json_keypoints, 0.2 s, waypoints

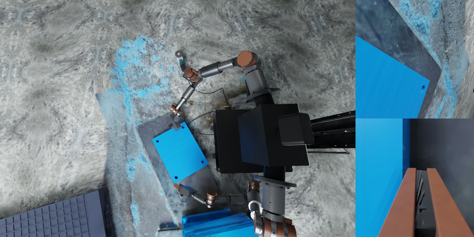R 484 -161 56, 23 24 -94, 46 -88 -11, 0. L 443 341 218, 77 -32 -56, 52 -22 83, 67. Camera 444 62 1497, -1 -21 -98, -100 3 0
{"right": {"points": [455.9, -189.2, 169.0, 479.1, -152.0, 56.8, 488.2, -169.7, 54.6]}, "left": {"points": [351.6, 378.7, 285.7, 466.0, 331.2, 254.6, 420.9, 350.2, 182.2]}}

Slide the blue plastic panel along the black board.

{"right": {"points": [451.3, -177.8, 168.7, 474.2, -137.2, 57.7, 483.3, -154.8, 54.9]}, "left": {"points": [352.2, 378.6, 287.1, 465.6, 331.3, 253.8, 420.9, 350.9, 183.5]}}
